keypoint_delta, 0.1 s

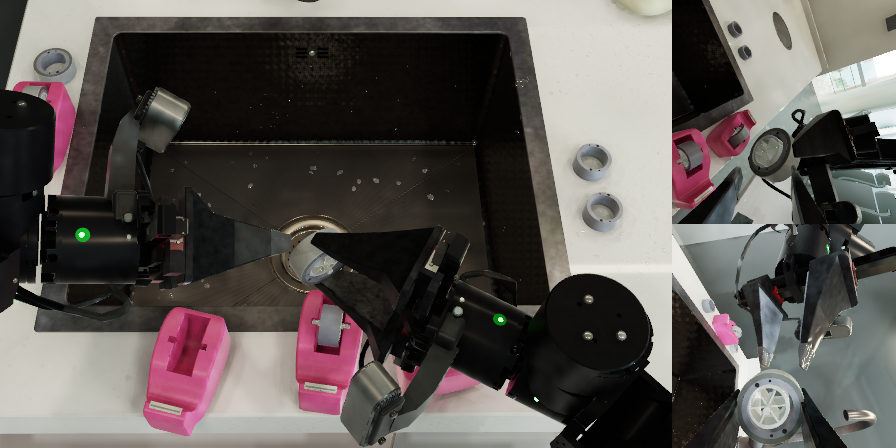R 1 510 274, -89 -5 46, 11 -99 9, 42. L -49 496 277, 94 31 15, 34 -86 -37, 35. Camera 686, 1 86 51, 100 -1 0

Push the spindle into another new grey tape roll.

R500500500501489501499510499 L510488476493536514473511550
